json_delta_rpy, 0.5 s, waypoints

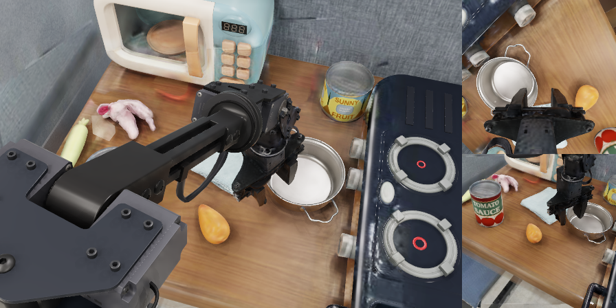R 310 -52 57, 10 -6 -99, -86 50 -12, 34. Camera -5 -120 576, 53 20 -82, 35 -94 0

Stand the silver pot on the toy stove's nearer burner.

{"arm": {"position": {"x": 7.0, "y": -6.4, "z": -30.5}, "rotation": {"roll": -0.2, "pitch": -0.5, "yaw": -0.2}, "grip": 0.63}}
